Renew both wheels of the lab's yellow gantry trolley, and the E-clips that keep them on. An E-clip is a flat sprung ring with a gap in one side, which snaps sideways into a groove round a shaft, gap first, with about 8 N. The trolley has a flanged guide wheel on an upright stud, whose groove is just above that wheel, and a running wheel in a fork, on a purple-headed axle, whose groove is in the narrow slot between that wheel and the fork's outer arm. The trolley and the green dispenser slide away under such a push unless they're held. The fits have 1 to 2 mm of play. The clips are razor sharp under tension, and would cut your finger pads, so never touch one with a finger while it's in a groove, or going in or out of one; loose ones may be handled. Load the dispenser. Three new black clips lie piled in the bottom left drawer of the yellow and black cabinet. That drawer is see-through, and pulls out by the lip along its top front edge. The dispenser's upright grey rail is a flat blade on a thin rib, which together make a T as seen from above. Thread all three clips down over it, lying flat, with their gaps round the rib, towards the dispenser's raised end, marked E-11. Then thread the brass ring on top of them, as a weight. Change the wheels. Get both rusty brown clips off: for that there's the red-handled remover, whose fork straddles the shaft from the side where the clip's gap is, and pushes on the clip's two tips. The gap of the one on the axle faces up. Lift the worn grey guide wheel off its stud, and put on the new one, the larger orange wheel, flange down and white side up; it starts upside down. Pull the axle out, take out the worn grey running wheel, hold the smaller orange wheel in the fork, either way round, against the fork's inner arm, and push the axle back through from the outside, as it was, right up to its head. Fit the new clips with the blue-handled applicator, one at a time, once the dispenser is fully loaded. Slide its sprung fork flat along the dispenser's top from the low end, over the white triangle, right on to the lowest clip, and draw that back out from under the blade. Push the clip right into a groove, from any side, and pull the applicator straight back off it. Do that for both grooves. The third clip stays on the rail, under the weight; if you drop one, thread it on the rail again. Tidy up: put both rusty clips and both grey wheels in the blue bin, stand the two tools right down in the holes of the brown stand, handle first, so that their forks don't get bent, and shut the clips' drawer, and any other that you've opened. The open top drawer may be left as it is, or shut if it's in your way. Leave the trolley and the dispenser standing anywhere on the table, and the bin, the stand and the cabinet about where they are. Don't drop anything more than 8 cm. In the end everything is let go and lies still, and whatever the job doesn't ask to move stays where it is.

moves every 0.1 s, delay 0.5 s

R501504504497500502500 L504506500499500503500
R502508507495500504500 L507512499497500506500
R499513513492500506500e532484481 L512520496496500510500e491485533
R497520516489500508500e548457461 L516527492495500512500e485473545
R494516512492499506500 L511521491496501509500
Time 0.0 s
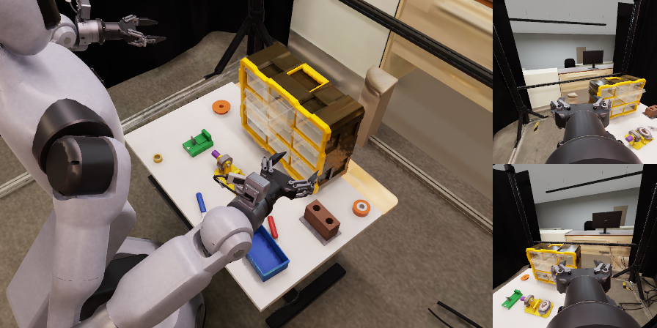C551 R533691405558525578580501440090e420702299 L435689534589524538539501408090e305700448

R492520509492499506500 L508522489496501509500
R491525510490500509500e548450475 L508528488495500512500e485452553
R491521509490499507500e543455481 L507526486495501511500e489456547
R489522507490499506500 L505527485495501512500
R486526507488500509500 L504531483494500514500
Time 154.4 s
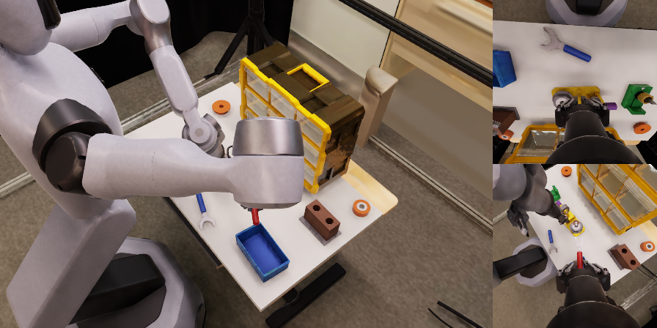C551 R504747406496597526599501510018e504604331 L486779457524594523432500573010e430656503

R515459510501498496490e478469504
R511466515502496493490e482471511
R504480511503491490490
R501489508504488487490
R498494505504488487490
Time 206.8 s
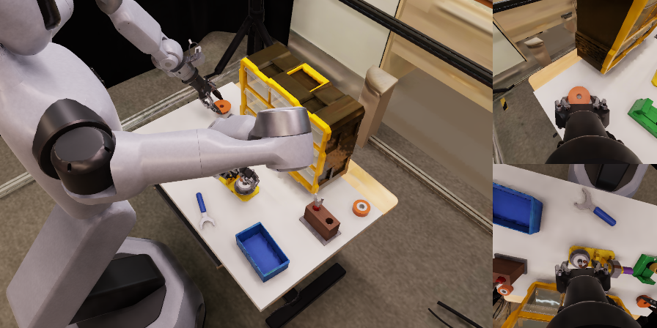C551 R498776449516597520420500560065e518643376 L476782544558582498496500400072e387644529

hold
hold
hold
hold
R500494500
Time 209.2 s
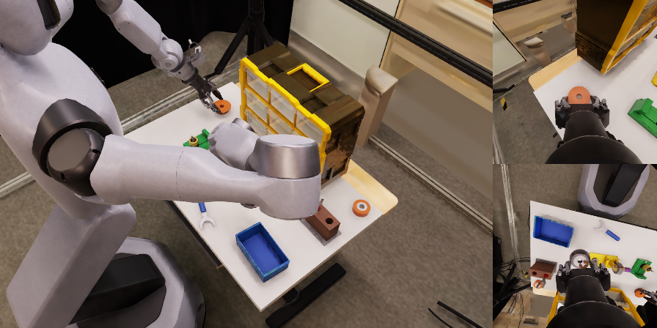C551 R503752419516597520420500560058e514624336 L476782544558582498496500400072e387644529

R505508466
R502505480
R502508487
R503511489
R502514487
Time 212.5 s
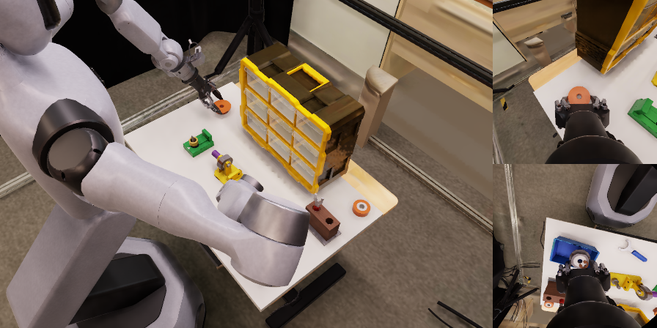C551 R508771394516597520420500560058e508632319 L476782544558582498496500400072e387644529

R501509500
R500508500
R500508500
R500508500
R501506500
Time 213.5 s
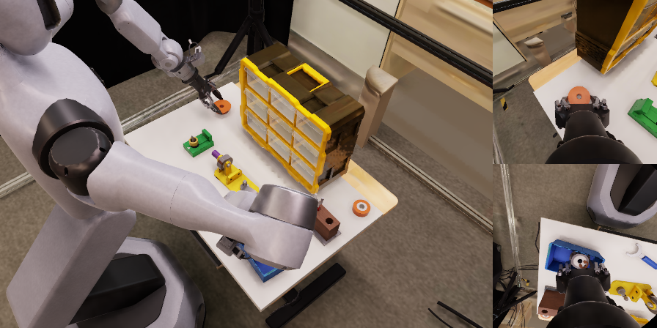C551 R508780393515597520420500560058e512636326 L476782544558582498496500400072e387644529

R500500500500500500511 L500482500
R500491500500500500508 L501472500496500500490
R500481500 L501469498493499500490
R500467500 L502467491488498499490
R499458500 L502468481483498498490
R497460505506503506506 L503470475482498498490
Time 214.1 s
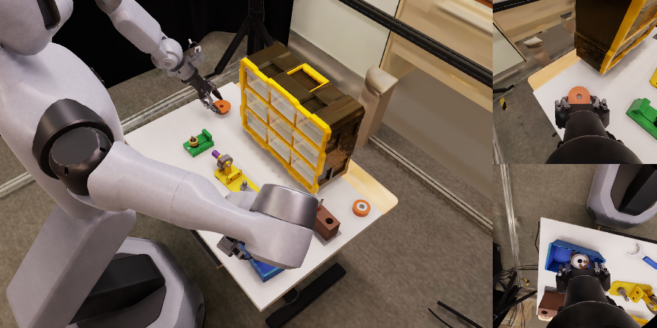C551 R508780393516597520420500560066e511635324 L476779543557582497496500400072e385641529

R495466509512506511506 L503471472483498499490
R497472509513508512505 L504472467483499499490
R495475512512508512500 L504473465482499498490
R495479513511507511500 L503477466483499498490
R495482513511506510500 L502480469485498499490
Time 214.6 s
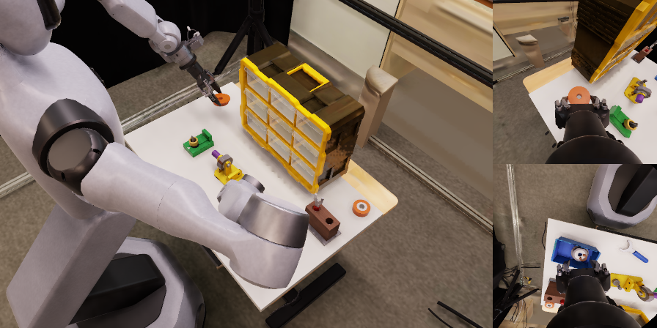C551 R507765394512597523421496561069e503632313 L476764535558578479498475403072e379635530

R497486511508505508500 L501485475489499499490
R496487511508505508500 L501485473489499499490
R494485514509505509500 L502483470486499499490
R495488511508505508500 L501486472488499499490
R495488512508505507500 L500488474489499500490e492508501
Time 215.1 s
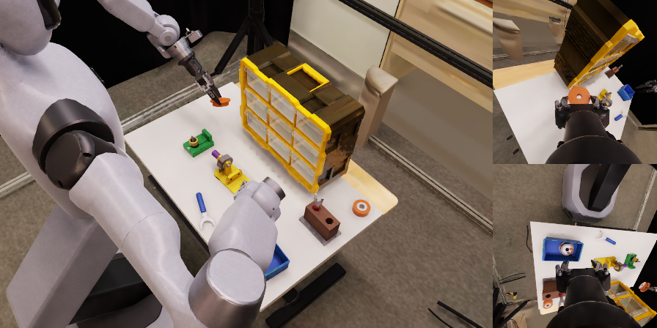C551 R503753400495590542433466566073e488637294 L477752518560567457500447415072e374634530

R492487514509506509500 L500486469486499500490
R494488513508505508500 L502486473488499499490
R495489513508505508500 L500488472488499499490
R492488515509505510500 L501485468486499499490
R493491511507504508500 L500489472488500500490
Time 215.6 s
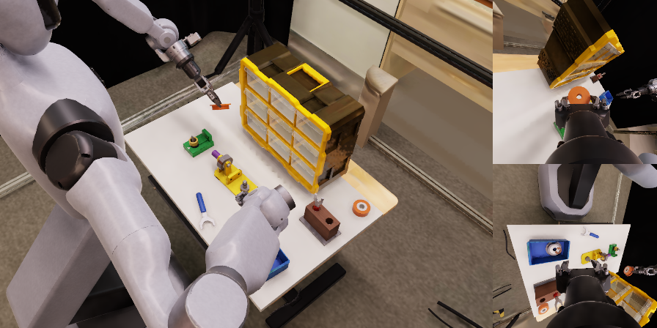C551 R499747406486582556445447565073e483642290 L478744504562557445500430428072e372635531

R492493512507505508500 L500489473488499500490
R489490516509506511500 L501487469485499499490
R491494511507504509500 L499490473488500499490
R492494512507504508500 L500491474488499500490
R489491517509506511500 L502486469484499500490
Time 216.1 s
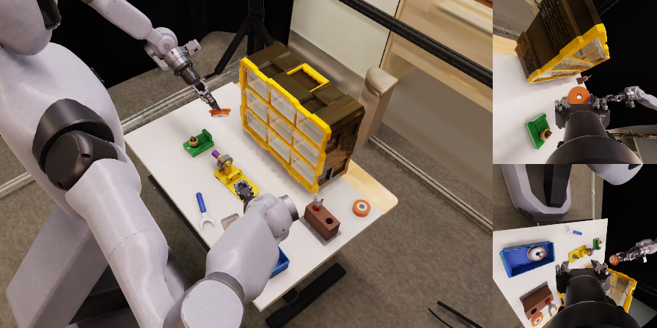C551 R496740413480569569460430559073e482642289 L479737489564542435500416446072e370639531

R490495510506504508500 L499492475489500500490
R490497511507504509500 L500493478488499499490
R489491520511506512500 L502488474484498499490e515510498
R485494520510506513500 L499492474484499500490e520510498
R486493521510507513500 L498495480485500500490
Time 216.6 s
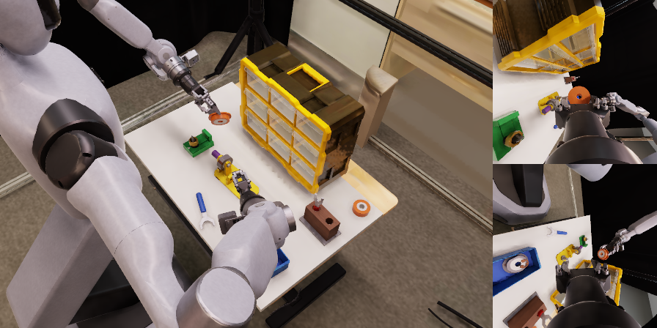C551 R491734423477552582480415548073e487639294 L480730475566523428500405469072e372643531

R486493523511506513500 L499499490489500500490
R487494524511506514500 L499501496492499500490
R488496524511506513500 L501500500496499500490e515498498
R490497522510505511500 Le517492498
R493500514506503508500
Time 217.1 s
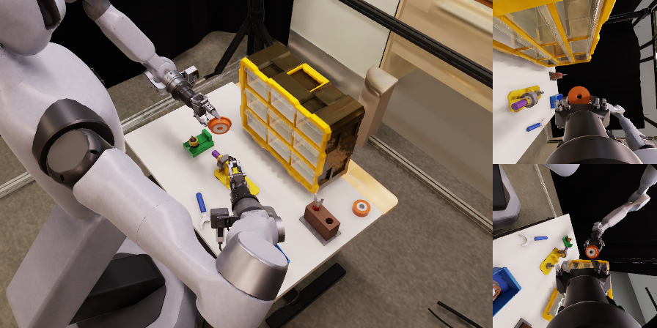C551 R486729433478531593502405532073e499636306 L480725463567503426498400494072e378647530

R496501512505503506500 L501500502
R498500513505504506500
R496501512504503505500e511508528 L501499501e511494499
R498501507503502503500e510502525 L501499502e512492498
R497502505
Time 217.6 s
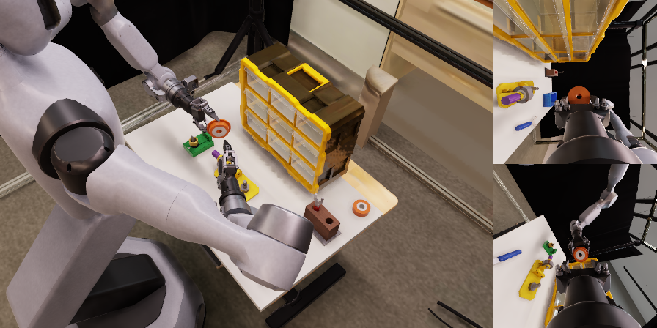C551 R481725444483509598524404513073e510643323 L480726462567499426499400501072e383649529

R500502506
R500501507
R500501507e506496518 L501499501
R500501507e506495521
R499500505 Le507496499
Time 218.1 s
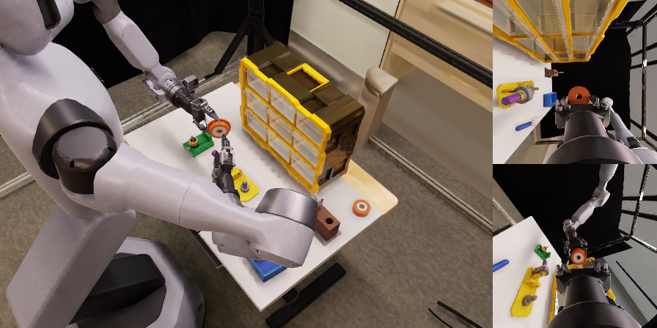C551 R480725449487501599531405505073e514647333 L480726462567499426499400501072e386648529

Le507496499
hold
hold
hold
hold
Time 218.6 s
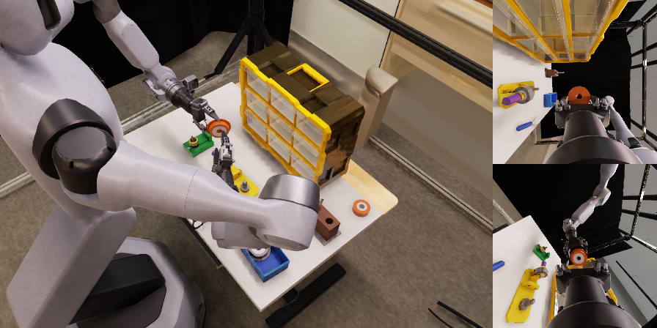C551 R479725453487501599531405505073e516647339 L480725462568498427499400501072e387647529

hold
R499501507500501499500
R499502514501502498500
R497501510
R498501509e504500518
R500501511e504498522
R498500511
R500501506
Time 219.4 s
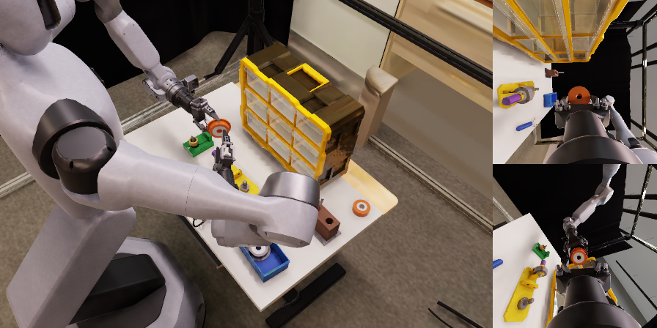C551 R480725456489501599530405504073e517647342 L480725462568499426499400501072e388646528

R500501505
R500501506e502498515
R499501507e502497518
R499500508
R500500506
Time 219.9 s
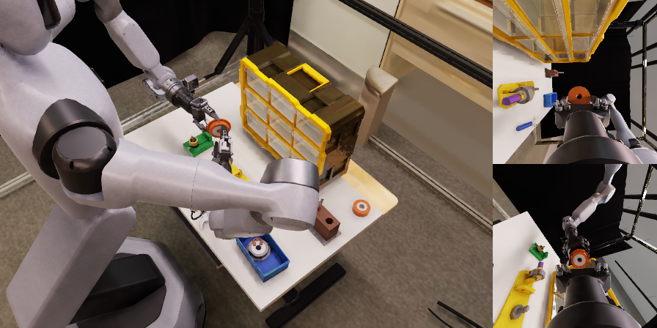C551 R479725460489500599530405504073e518648349 L480725462568499426499400501072e388646528

R501500504
hold
R500500500500501500460
R500500500500501500460
R499500500500500500460e500499505
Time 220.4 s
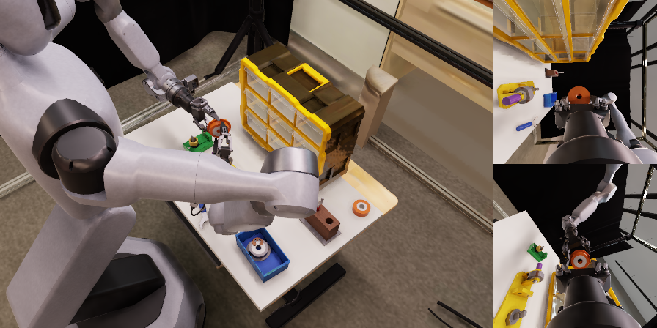C551 R478726463489500599530405504073e519647354 L480725462568499426499400501072e388646528

R499499500500500500460e500499505
R499499500500500500460
R499500500500500500460
hold
hold
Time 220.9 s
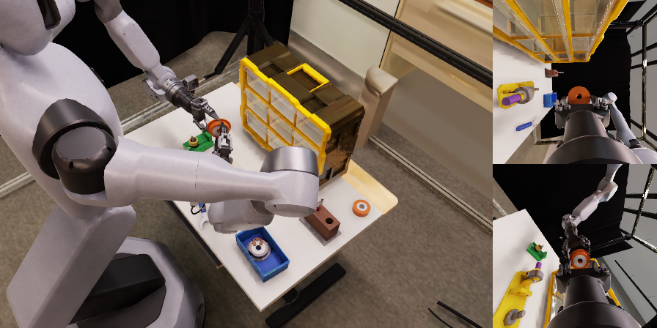C551 R479726464490501599529404504058e519647354 L480725462568498426499400501072e388646528

hold
hold
L500500500500500500517
L500500500500500500517
L500500500500500500514
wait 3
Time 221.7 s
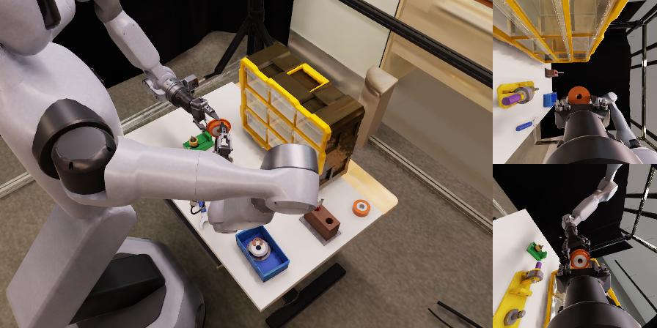C551 R479726464490501599529404504058e519647355 L480725462568498426499400501072e388646528

hold
L493500507
L487500514
L481501523
L477501527502500499500
Re501496510 L483502521
R501500500497500500490e501487510 L489504514508503497500
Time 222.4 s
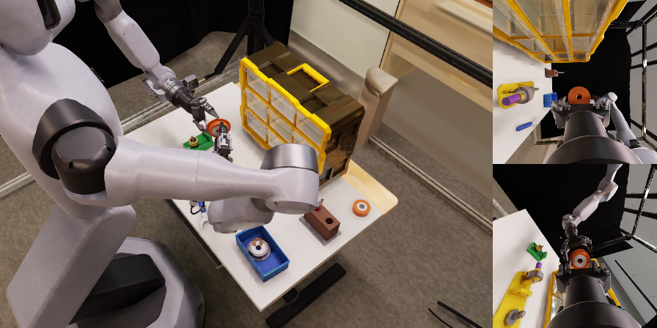C551 R479726464490501599529404504058e519647356 L479725463567498426498400501087e387646529

R501501500493499499490 L490504511514506494500
R504502498488499498490 L493505514516506492460
R506504497484500497490 L494509512516506492460e493495501
R508504496483500497490 L495511510516506493462e494496501
R508506495483499497490 L498510510516506492481
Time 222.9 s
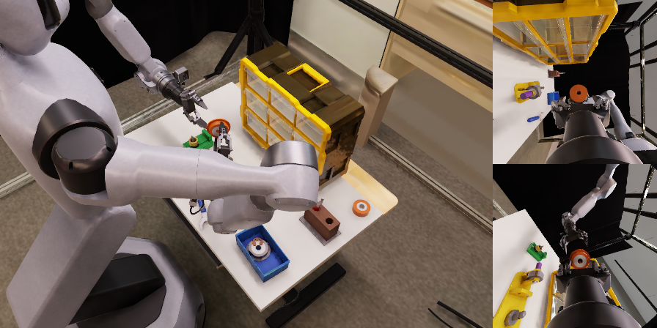C551 R478726464490503599529405505058e519644357 L470726472565501424496400495087e381644530

R509508495482499497490 L498510508517506492492
R509508495482499497490 L498512507517506493500
R509508494483499497490e492467504 L498512505516507493500
R511510494482499497490e491470506 L498513504516507493500
R512511494482499497490 L499513504516506493500
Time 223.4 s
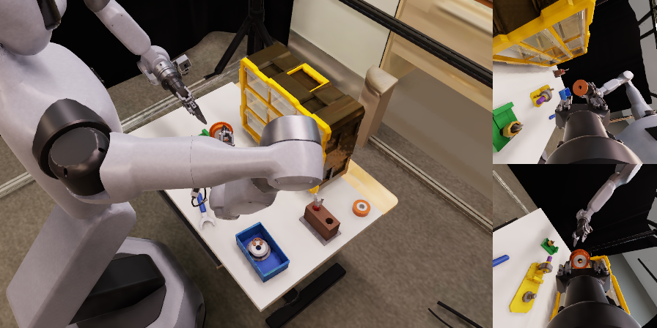C551 R481731461489531594525409533058e518628357 L467731477557516419480408468039e380640530

R511509496483498497490 L499513503516507493500e499494500
R512512496483499496490 L499513501515507493500e499494500
R514512497483499496490 L502512502515506492500
R513513496482499496490 L500514501516507493500
R515513497482499496490 L500514499516507493500
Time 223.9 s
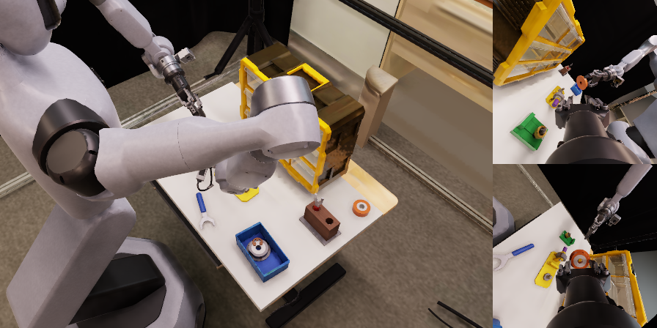C551 R486738457490562577521425563058e514612362 L466738480551534421463425444038e381636530

R514514497483499496490 L501514499515507493500
R515514497483499496490e493498527 L500515498515507493500
R514516497482499497490e495504526 L501515498516507493500
R512518499483500497490 L501515496516507493500
R511519499483500496490 L502515495515507493500e507495498
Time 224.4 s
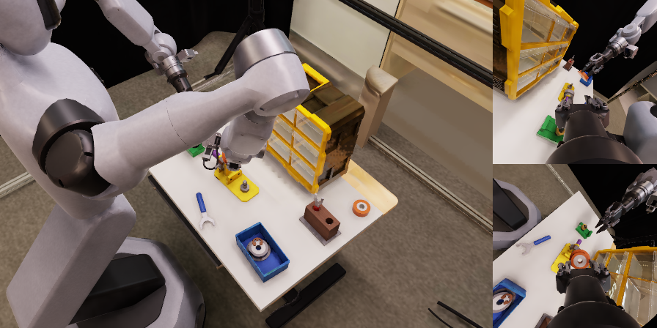C551 R490747453492586551517451585058e508602375 L466746482547550428447451431038e383632529

R509519499484499497490e500520525 L501515494514506494500e506498498
R508512502490499498490e507521506 L501508495508504496500
R505510503493501499490 L500506494506504497500
R504510501493501499490 L502509498508503497500
R503510502493500498490e505519507 L501507494506503498500
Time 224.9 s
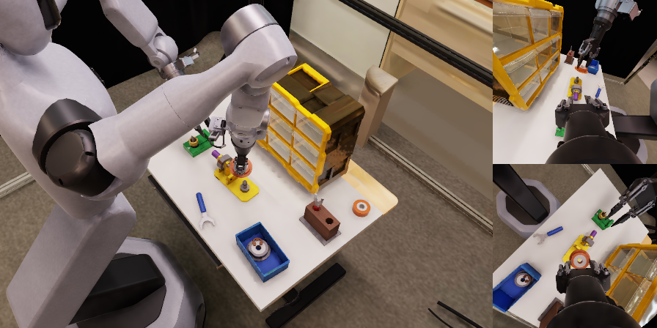C551 R495756449497598519514481597058e505604390 L467755482547564439433481428038e387628528

R503506501496500499490e509519496 L499504496503502499500
R500505504 L499505498502501499500
R502506502499500500490 L501506497
R502507501e507515495 L500507495
R501507500e510518491 L500507495501501500500
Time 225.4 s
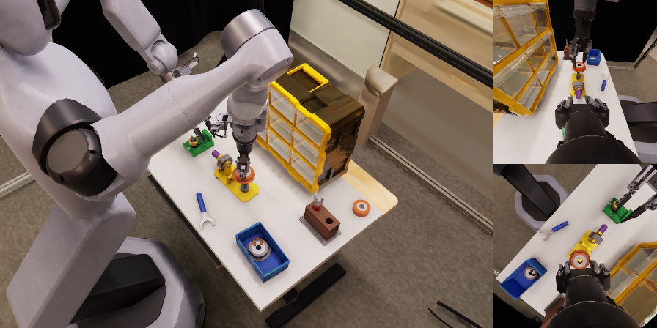C551 R498762448500600502512498599058e505611397 L469759480548570447428497431038e390627527

R500507501 L501506497
R500504501 L500504497
R502501501 L499502499
R502499501
R502499501
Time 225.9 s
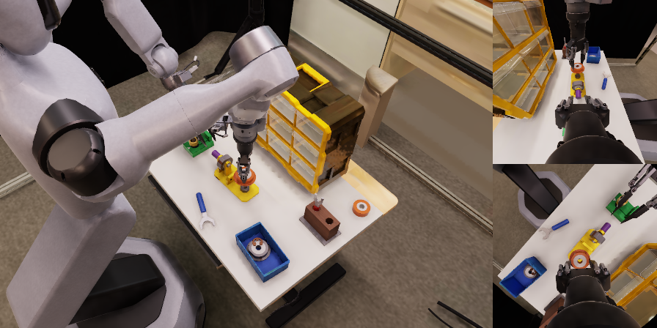C551 R498766448499600500512500599058e508618396 L470762479549570448427500431038e392628527

R502500501
R502500501
R502499501
R502499501
R502499501
R502499501
R502499501
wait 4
R501502500499501498490 L503506497
R501505499499503497490 L505511494
R498506499499503499490e505511496 L506512493
R497506498500502500490e507514492 L506510495
R497505499500502499490 L505508496
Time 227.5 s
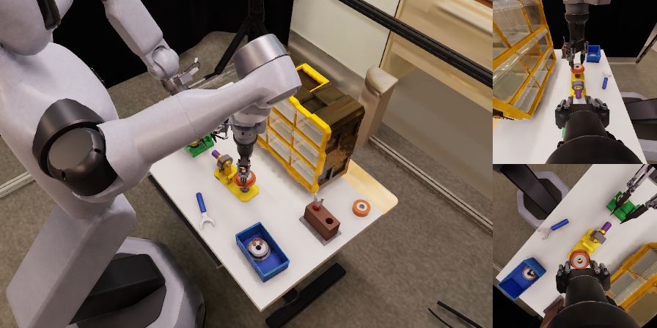C551 R498767448499600500512500599058e510621395 L470762478548571448427500432038e393629526

R497503499 L504505498
R496502499e504508494 L504504498
R497502499e506509491 L504504498
R496502499 L504505497
R497501499 L504505497
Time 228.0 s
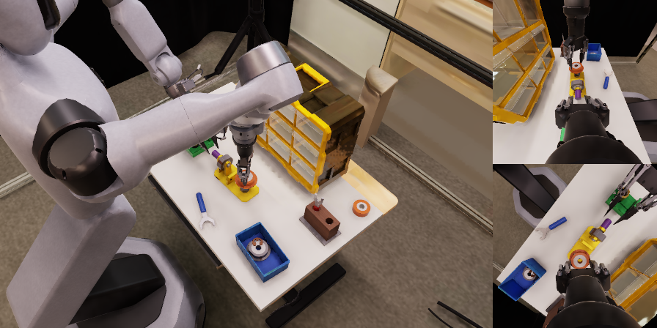C551 R499768448504600499517500599058e511624394 L472768476548571448427499432038e397633526

R498501498 L504503498
R498501498 L503501500500500500462
R498501499e503505495 L502500501500500500462
R499501499e503505495 L501499500500500499475
R497502499 L501499500500500499479
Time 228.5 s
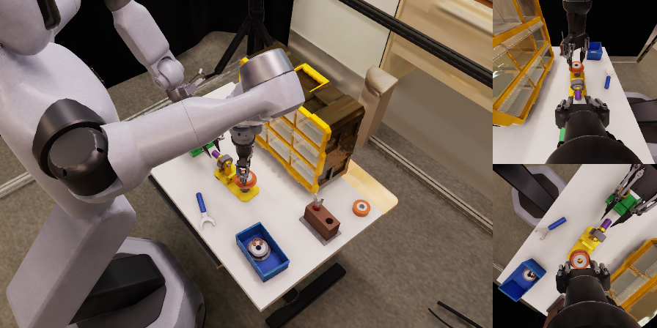C551 R498768449504600499517500599058e512626392 L473771474548571448427499432038e399635525

R498502498 L501499500500500500479
R498502498 L501499500500500500479
R499502498
R498501499
R498501499
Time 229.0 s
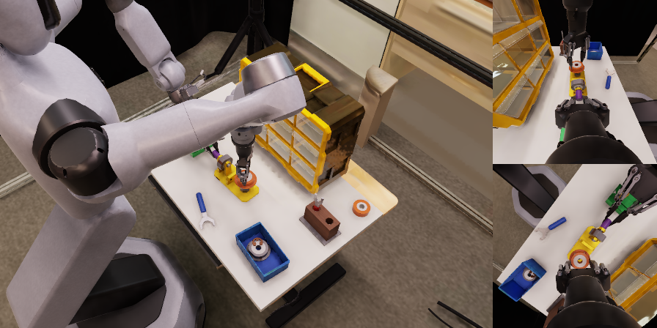C551 R498768449504600499516500599058e512627391 L474771474548571448426500432022e400636525

R498502499
R498502498
R498501498
R499501499
R499501499
R499501499
R498501499
R498501499
R499501499
R499501499
R498502498
R497503498
R497503498
R498502498e502504496
R498501498
R497501498
R498501499
R498501499
R498501499
R499501499
R499501499
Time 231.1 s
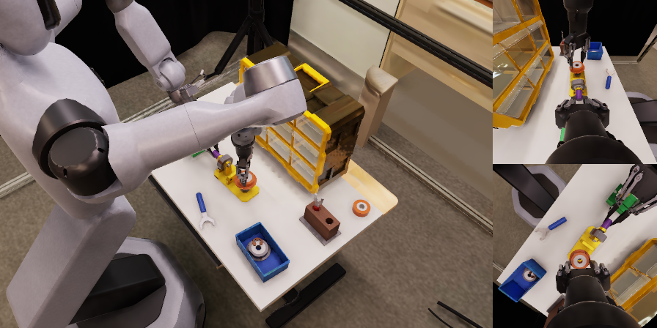C551 R498769448504600499517500599058e513628390 L474771474547571448426500432022e400636525

R498501499
R498501499
R499501499
R499501499
R498502499
R498502499
R499501499
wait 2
R499506499
R499512499
R499510499
R500508499
R500508500e503511497
R499510499e503513496
R499506499
R500505500
R500507500
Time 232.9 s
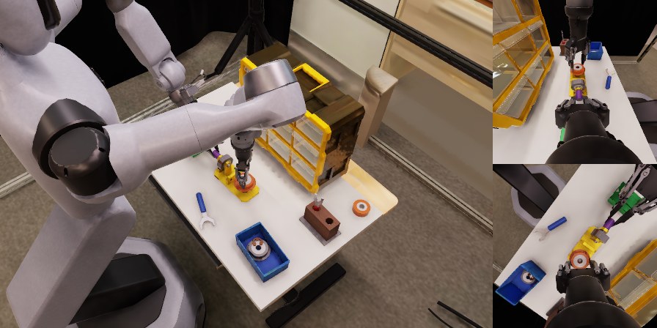C551 R498772448503600499517500599058e513631391 L474771474548571448426500432022e400636525

R499509499
R499507499500501499490
R499504499
R499502499e502505496
R499501499e502505496
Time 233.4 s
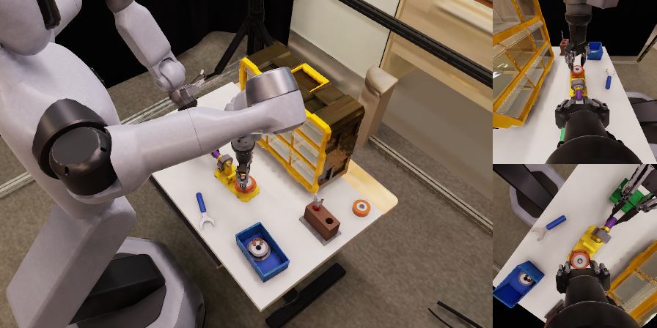C551 R498775448504600499517500599058e514634390 L474771474548571448426500432022e400636525

R498501499
hold
hold
hold
hold
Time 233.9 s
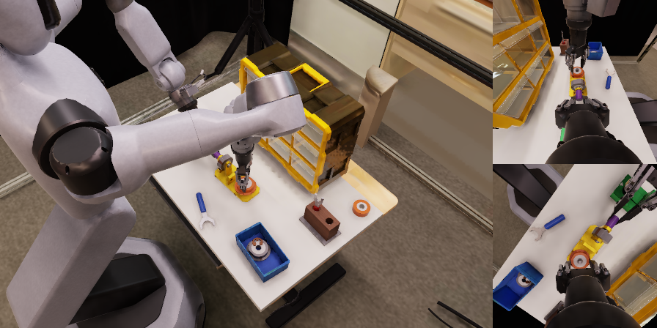C551 R498777448505600499517500598058e514636390 L474771474548571448426500432022e400636525

hold
R500501500500500501516
R500501500500500501516
R500500500500500500514
R500500500500500500505
hold
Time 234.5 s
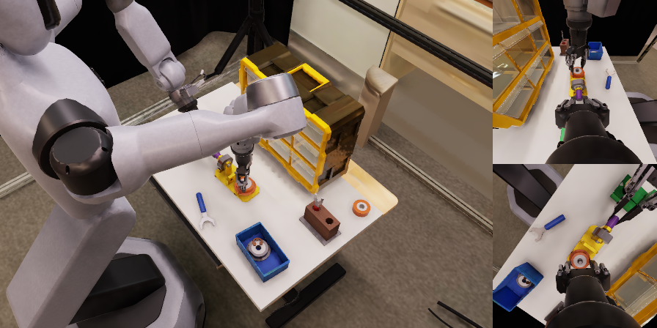C551 R498777448505600499517500598058e514637390 L474771474548571448426500432022e400636525

hold
hold
R500491501
R500482500
R500470502
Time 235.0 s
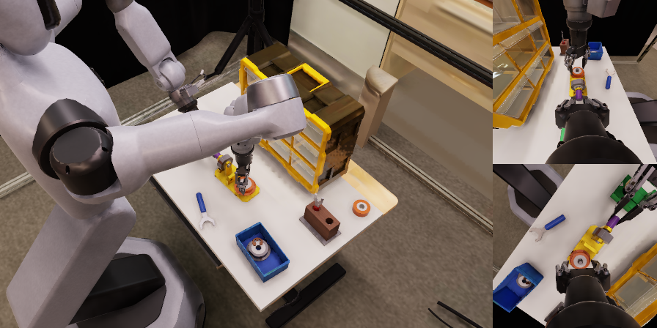C551 R498777448504600499517500598073e514636389 L474771474548571448426500432022e400636525

R500463502501502501500
R496468507504508505500
R494476510505513508500
R490483512505514509500
R489485516506514509500
R487489517506515509500
R487491516505515510500
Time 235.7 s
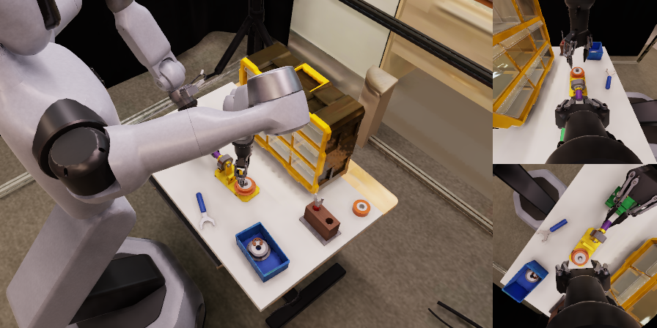C551 R497764449500600501523499597073e515630384 L474771474548571448426500432022e400636525

R486494516505514510500
R488496517506515509500
R487499516505515509500e502511491
R487501513504513509500e501508494
R493502508503508505500
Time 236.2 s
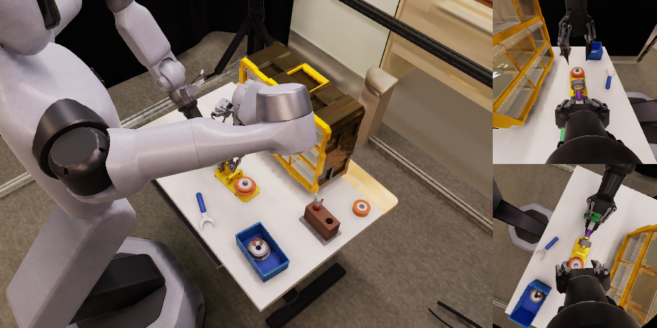C551 R491757455486598511546496589073e517632375 L474771474548571448426500432022e400636525

R496505505503507504500
R495506506503507505500
R495507504502506505500e500503501
R498506503501504503500e499497506
R501507501
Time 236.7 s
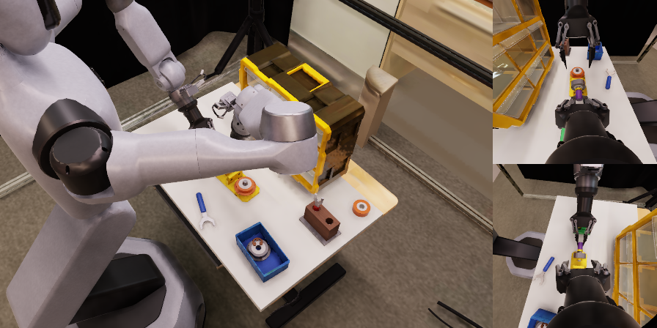C551 R484756463475593525567498574073e519638370 L474771474548571448426500432022e400636525

R501507502
R499507501500501500500
R499507500
R499504499e499496505
Re499494505
